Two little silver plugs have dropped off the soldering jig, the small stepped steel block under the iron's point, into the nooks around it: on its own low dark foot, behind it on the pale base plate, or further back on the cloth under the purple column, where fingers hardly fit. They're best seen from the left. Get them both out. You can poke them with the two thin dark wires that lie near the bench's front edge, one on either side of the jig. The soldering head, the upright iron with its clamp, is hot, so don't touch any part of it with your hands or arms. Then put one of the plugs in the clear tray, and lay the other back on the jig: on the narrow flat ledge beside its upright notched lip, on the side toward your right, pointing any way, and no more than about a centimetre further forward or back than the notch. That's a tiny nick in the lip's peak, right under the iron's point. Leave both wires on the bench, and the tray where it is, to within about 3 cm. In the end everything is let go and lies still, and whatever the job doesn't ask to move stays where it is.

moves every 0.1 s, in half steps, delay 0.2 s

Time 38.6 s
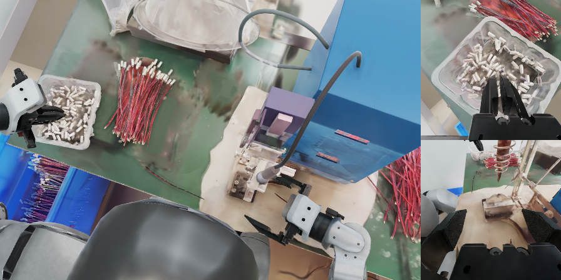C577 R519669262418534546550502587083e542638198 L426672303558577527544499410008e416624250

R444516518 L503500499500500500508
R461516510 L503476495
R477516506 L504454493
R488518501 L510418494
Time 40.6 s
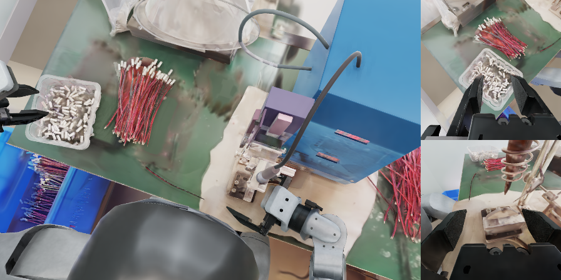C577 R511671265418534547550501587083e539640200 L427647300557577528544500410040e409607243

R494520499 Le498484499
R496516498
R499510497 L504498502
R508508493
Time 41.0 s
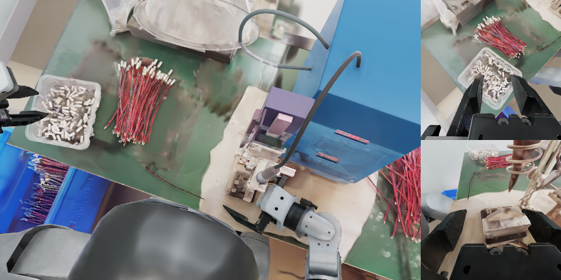C577 R510673266418533547550501587083e538641202 L427647300557577528544499410040e409606243

R519508489
R527508487
R531508484
R531508484
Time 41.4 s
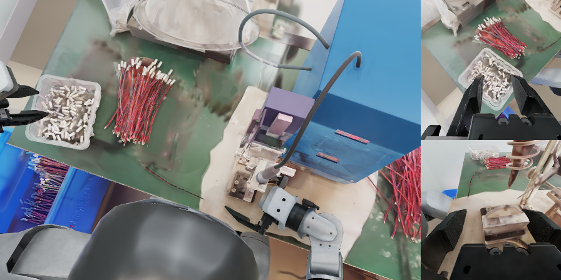C577 R511673266418533546549499587083e539641202 L427647300557577528545499411040e409606243

R529508483
R521496486
R512484490
R512482490 Le499488502
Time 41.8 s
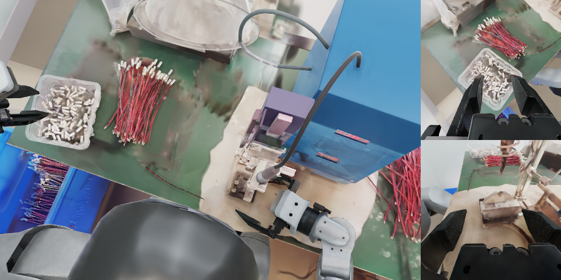C577 R516673264418533547549499587083e541640201 L427647300557577528545499410040e408605243

R517482493 Le499486502
R514490494
R507496495
R502498496
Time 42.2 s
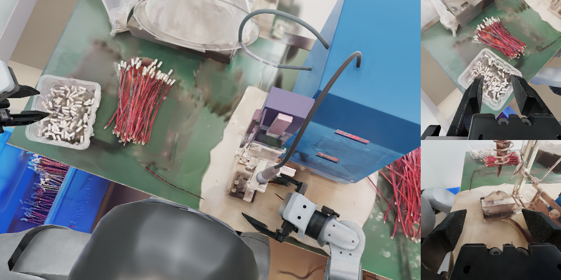C577 R519671262418534546549501587083e542639200 L427647300557577528544500410040e408604243

L496502498
hold
hold
hold
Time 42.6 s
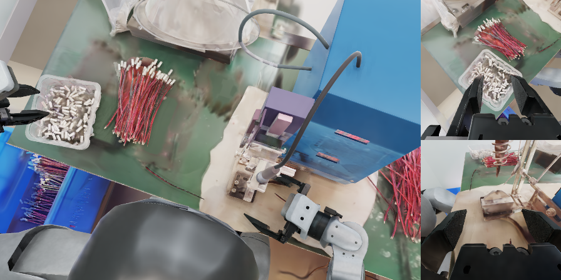C577 R520671262418534546550501587083e542638199 L427647300558577528544500410040e408604243

hold
R483502507
R467504512
R453506517
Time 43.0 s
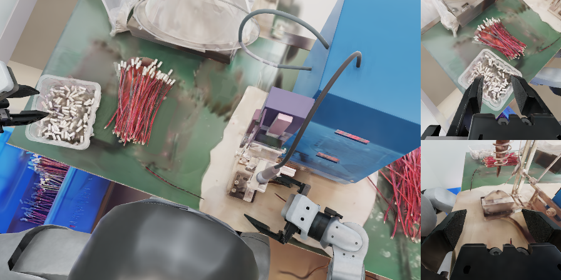C577 R519670262418534546550501587083e542638199 L427647300558577528544500410040e408604243

R451508518
R464510513
R478514507
R490518502
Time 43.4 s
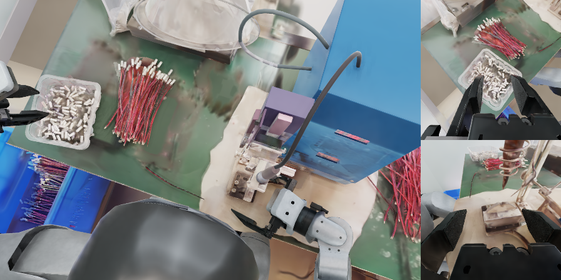C577 R513671264418534547550501587083e540640200 L427647300557577528544500410040e408604243

R495522502
R497516501
R498510499
R507508495
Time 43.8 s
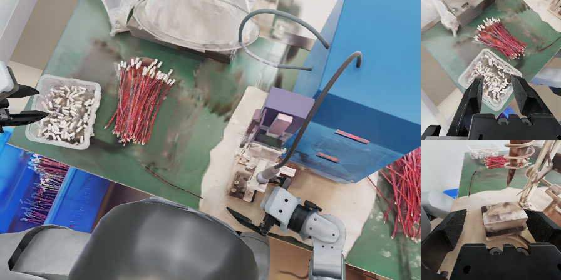C577 R512673265418533546550501587083e539641201 L427647300557577528544500410040e408604243

R513508491
R521508490
R523508489
R522508487
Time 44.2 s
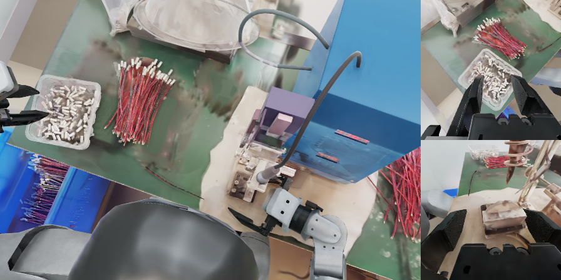C577 R513673265418533547549499587083e539640201 L427647300557577528544500410040e408604243

R524508488
R524508488
R522508489
R522506489
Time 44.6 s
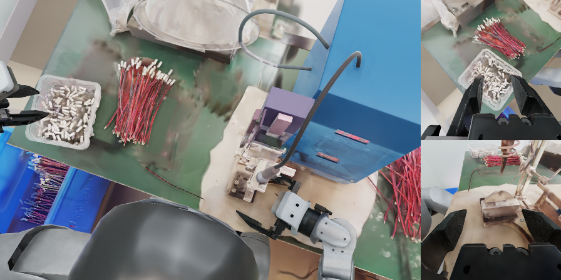C577 R517673263418533547549499587083e541640201 L427647300557577528544500410040e408604243

R524506488
R524506488
R523506489
R517494493
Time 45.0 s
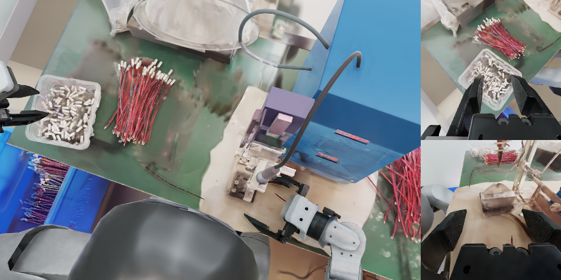C577 R520673262418533546549500587083e542639201 L427647300557577528544500410040e408604243

R512484495
R513480493e522482489
R519482494e525482495
R513492496
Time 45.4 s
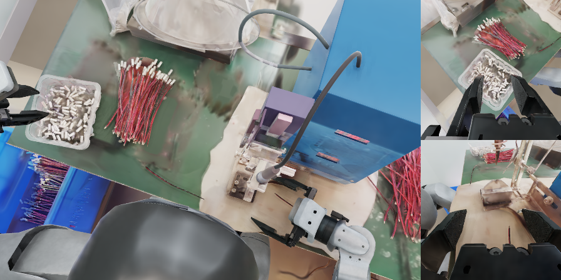C577 R523672260418534546549501587083e544638200 L427647300557577528544500410040e408604243

R502496501
hold
hold
hold
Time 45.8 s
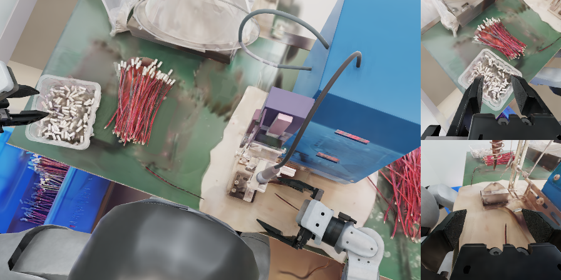C577 R525670259418534546549501587083e546636199 L427647300557577528544500410040e408604243

R503502504497516501460
R504504506497530501460
R504502513498550499460
R506502519498564495464
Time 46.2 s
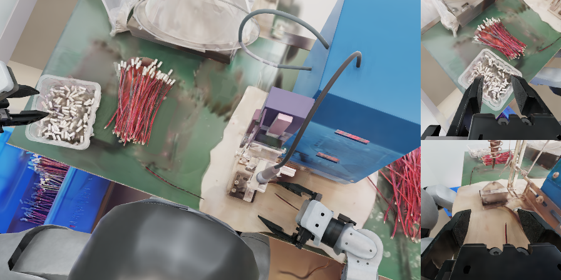C577 R526671259420534550554502584059e545635197 L427647300557577528544500410040e408604243

R508500520497570492477
R510500521497570492491
R511500522497570492500
R511502519496568494500
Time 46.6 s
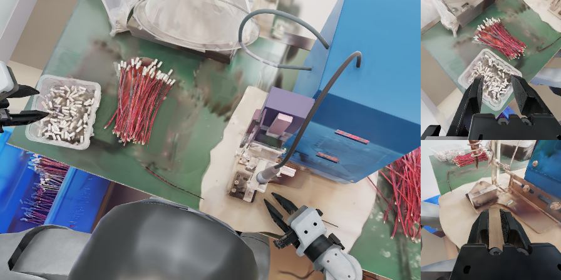C577 R527671261445536576582504557014e536634188 L427647300557577528544500410040e408604243

R504502513496558494500
R502502510496550494500
R498502508497536496500
R495500506497524496500
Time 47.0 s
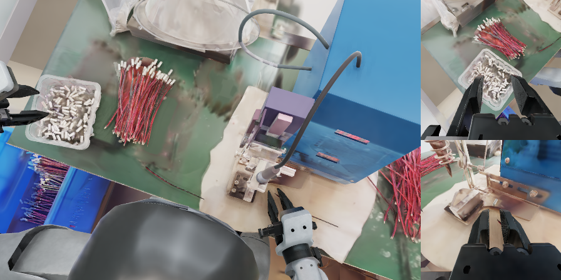C577 R529672264482539590598503519014e523633183 L427647300557577528544500410040e408604243

R494500504499512497500
R491500500
R491500500
R491500500
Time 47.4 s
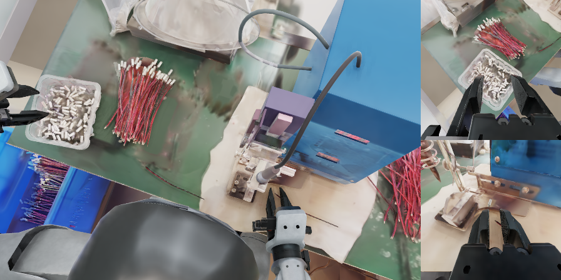C577 R530672264496540592600501503014e516632183 L427647300557577528544500410040e408604243

R491500500
R491500500
R491500500
R496500500
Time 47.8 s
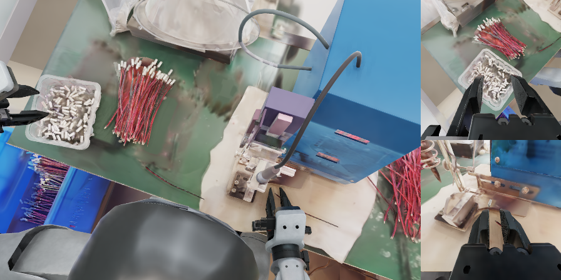C577 R530672264497540592600501503014e516632183 L427647300557577528544500410040e408604243

hold
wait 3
R497502514
R496504529
R495508531
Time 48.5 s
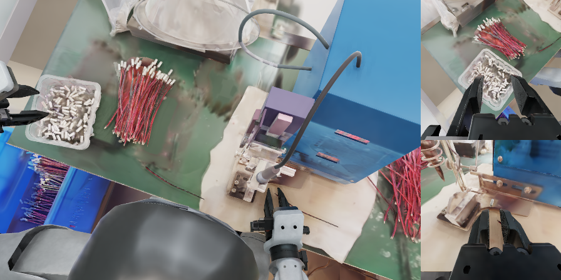C577 R529672264496540592600501504014e516633183 L427647300557577528544500410040e408604243

R495510522
R497512514
R497512510
R499516506
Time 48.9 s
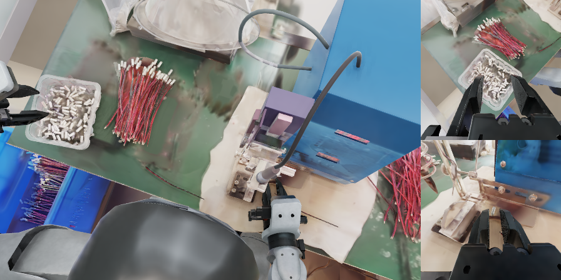C577 R529672269496539592600501504014e516635186 L427647300557577528544500410040e408604243

R499520506
R499514506
R501508503
R501508498
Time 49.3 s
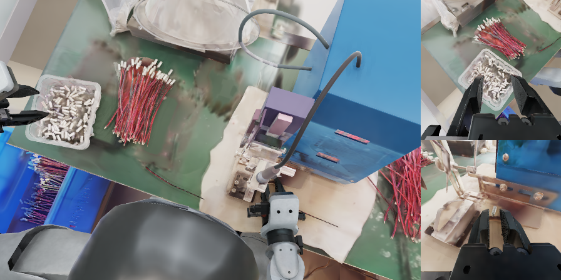C577 R528674271496539592600501504014e517637188 L427647300557577528544500410040e408604243

R501508498
R500508500
R501508498
R501508498
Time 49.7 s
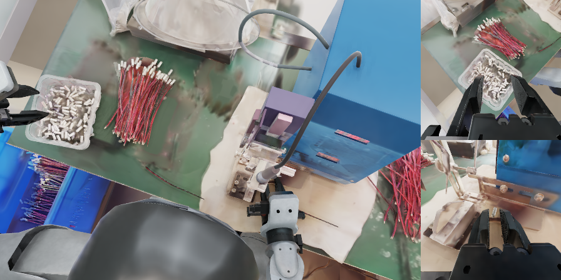C577 R528674271496539592600501504014e517637188 L427647300557577528544500410040e408604243

R501506498
R499506497
R499506497
R499506497
R501506498
R501506498
R501506498
R501504498
R499504497
R498506499497500501495
R498504499497500501495
R501504498497500501494
R503504499497500501495
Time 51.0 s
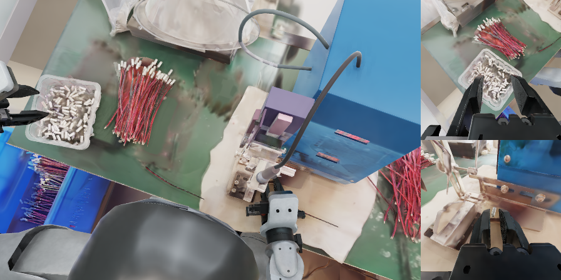C577 R528674271495538592600501505010e517637188 L427647300557577528544500410040e408604243

R505504498498502499495
R505504498
R505504498
R506506496
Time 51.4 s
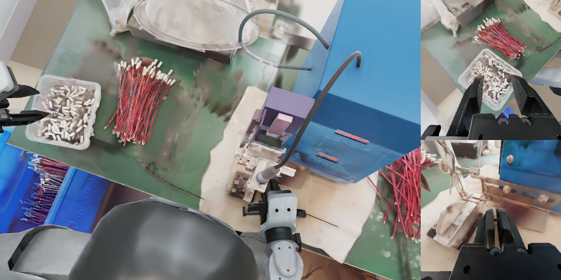C577 R527674271494539592600502506004e517637188 L427647300557577528544500410040e408604243

R506506496496502498504
R505506498
R505506498
R505504498
R505504498
R505504498
R505504498
R505504498
R505504498
R505504498
R505504498
R505504498
R505504498
R505490489
R505478478
R501464467496496500500
R495452466500488500500
R490450475503486499500
R489456481504488500500
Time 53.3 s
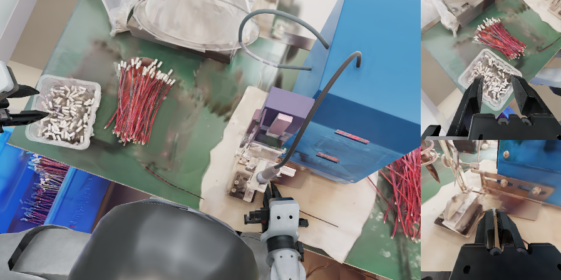C577 R528673266494544590600501506004e516634185 L427647300557577528544500410040e408604243

R480464490504490500500
R475472492504490500500
R471478496504492500500
R470482498504492500500
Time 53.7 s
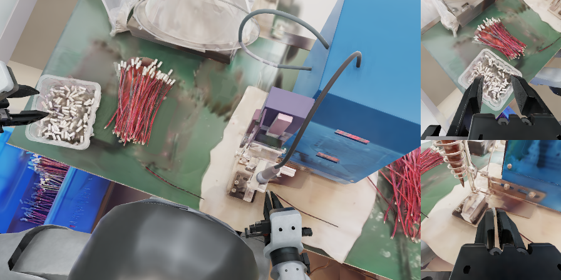C577 R526668262489545589599501512004e517629180 L427647300557577528544500410040e408604243

R479482503504494500500
R489484504504496500500
R495486504
R496490503
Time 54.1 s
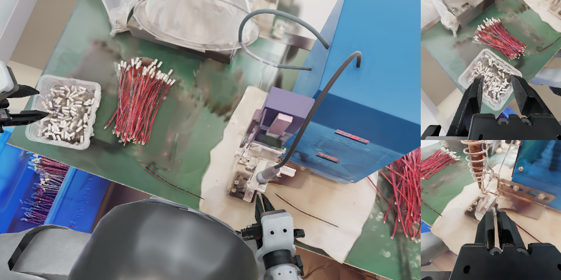C577 R522667261486545588599502515004e516628179 L427647300557577528544500410040e408604243

R496490503
R496490503
R498490504
R499492502
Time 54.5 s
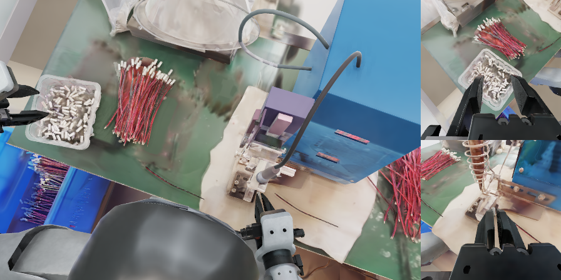C577 R522666261485545588599502515004e516628179 L427647300557577528544500410040e408604243

hold
hold
hold
hold
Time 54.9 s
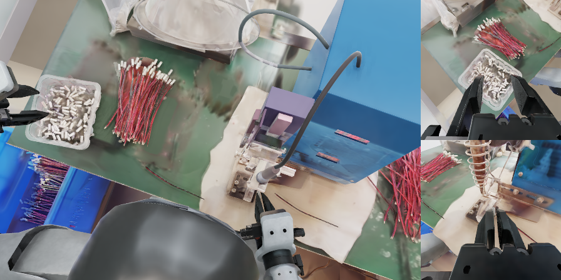C577 R521665261485544589599501516004e516628179 L427647300557577528544500410040e408604243

R495502506
R487502512
R486504515
R487506516
R494506512
R496510507
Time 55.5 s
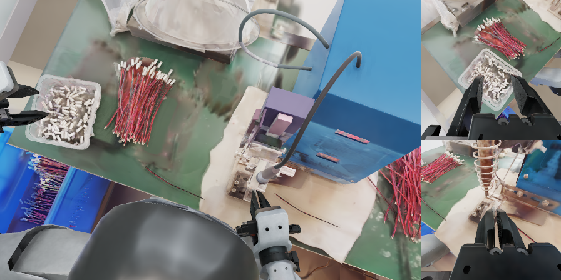C577 R519665263484544589599501517004e516629180 L427647300557577528544500410040e408604243

R498514504
R496514503
R496512503
R497510501
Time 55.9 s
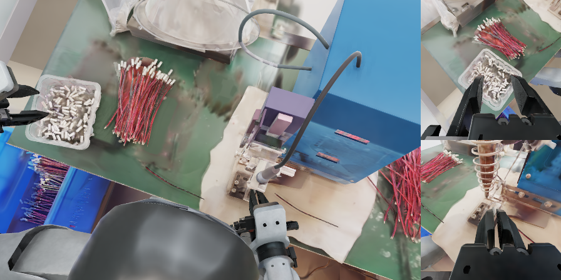C577 R519667264485544589599501516004e515630181 L427647300557577528544500410040e408604243

R497508501
R497508501
R497508501
R496508500
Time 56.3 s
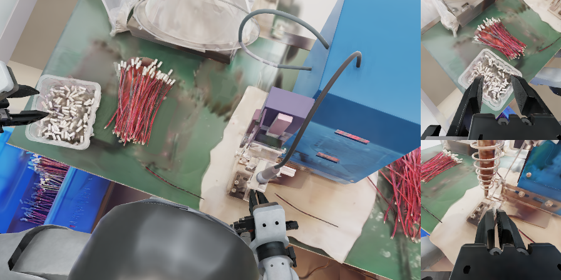C577 R519667264485543589599500516004e516630181 L427647300557577528544500410040e408604243

R496508500
R497508501
R497508501
R496508500
R496508498
R496508498
R496508500
R496506500
R496506500
R498508499
R498508499
R498508499
R498508499
R498508499
R498508499
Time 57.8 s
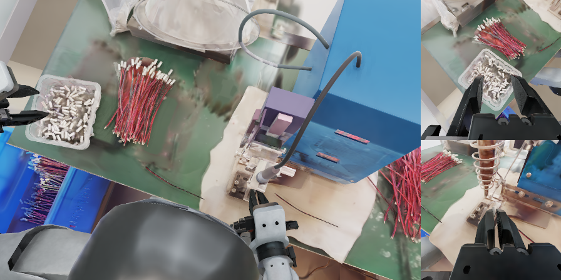C577 R519667265485543589599500516004e516630181 L427647300557577528544500410040e408604243

R499508497
R498508499
R498508499
R498508499
R498508499
R498508499
R498508499
R499508497
R498508499
R498508499
R498508499
R498506499497500501514
R498506499497500501508
R496506498
R490506497
R492504498
R492504498
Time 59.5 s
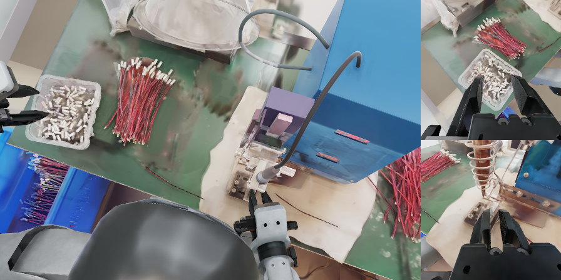C577 R520667265487543589599499515011e516630181 L427647300557577528544500410040e408604243

R493504496
R493504496
R492504498
R492504498
R494504499
R495504497
R495504497
R494504499
R495504497
R495504497
R495504497
R495496488
R497486479
R501478471
R508470475
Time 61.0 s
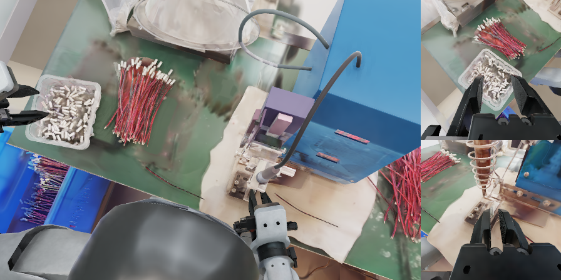C577 R520667264486544589599500515011e515630181 L427647300557577528544500410040e408604243

R527464473504500497500
R540462469502500496500
R554460465499498497500
R562458462499498497500
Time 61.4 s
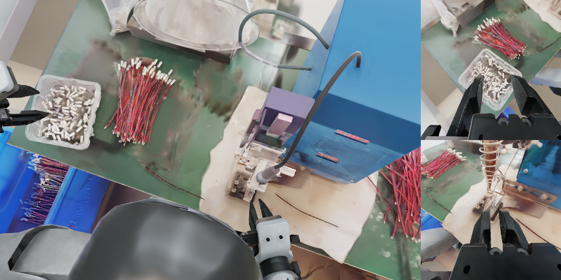C577 R520664257483546587598502518011e516624176 L427647300557577528544500410040e408604243

R554464469
R545470478502502496500
R529478492503502495500
R519486498
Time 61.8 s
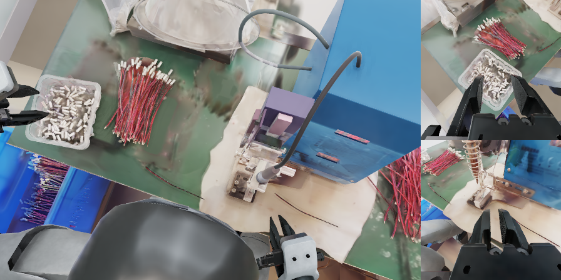C577 R528660251481549585598503520011e519618172 L427647300557577528544500410040e408604243

R511490501
R510494498
R510494498
R511494501
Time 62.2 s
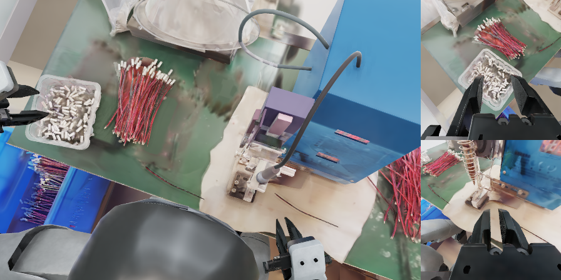C577 R529658250481548585598502520011e519616172 L427647300557577528544500410040e408604243

R508494502
R504496500
hold
hold
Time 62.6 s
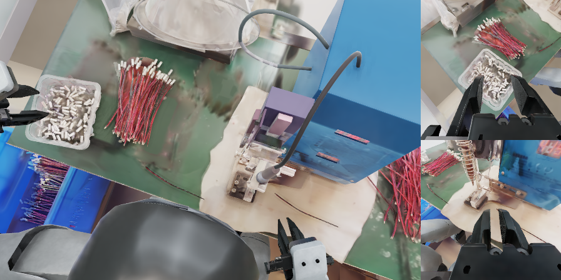C577 R530657250482548586598501520011e519616172 L427647300557577528544500410040e408604243

hold
hold
hold
hold
